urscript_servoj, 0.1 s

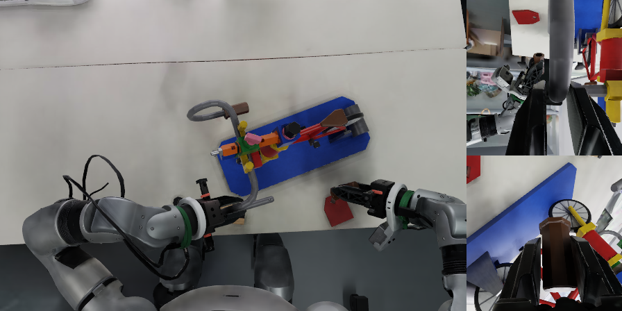R joints -39 -99 45 5 -78 -53 -51, 226 -201 120, 23 75 -62, -27 66 70, 21. L joints -73 61 -30 -41 53 -64 -28, 188 -9 197, 23 -74 -64, 95 32 -2, 12. Camera 176 -7 862, 15 2 -99, 3 -100 -1
servoj([-0.6775, -1.7269, 0.7818, 0.0914, -1.3640, -0.9274, -0.8854]) # right
rq_move(189) # right
servoj([-1.2774, 1.0637, -0.5177, -0.7110, 0.9306, -1.1185, -0.4939]) # left
rq_move(217) # left

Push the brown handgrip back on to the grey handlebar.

servoj([-0.6091, -1.6708, 0.8107, 0.1197, -1.3316, -0.8630, -1.0423]) # right
rq_move(255) # right
rq_move(255) # left
